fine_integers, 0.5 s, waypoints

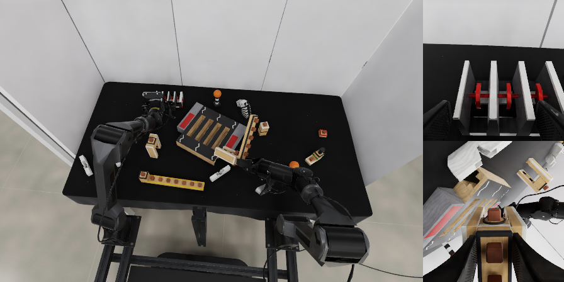R 212 -143 130, 46 77 -45, -45 64 63, 31. L 546 216 46, 87 2 -50, 3 -100 0, 76. Camera -158 -24 922, 50 0 -87, 3 -100 2
21186,-14279,13023,-2771,22127,10841,3123,54641,21574,4571,-27073,-388,-15723,7575

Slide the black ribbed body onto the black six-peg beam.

21180,-14279,13013,-2766,22130,10844,0,54455,21496,4165,-27129,-392,-15719,2262
